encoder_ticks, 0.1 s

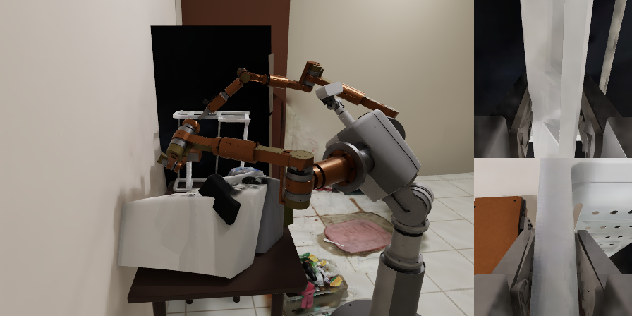R joints 68 87 -12 -36 101 53 17, 980 69 385, 58 48 -66, 59 -80 -7, 16. L joints 131 -60 -123 -54 89 49 -27, 1041 109 231, 59 -81 0, 81 59 4, 16. Base. Camera -165 1291 779, 57 -75 -34, -80 -60 0
2826,3033,1912,1643,3203,2655,2245,16,3537,1369,649,1435,3062,2602,1735,16,0,0,2048

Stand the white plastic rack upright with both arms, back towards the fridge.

2828,3032,1914,1644,3204,2656,2237,0,3532,1370,649,1432,3063,2598,1733,0,0,0,2048
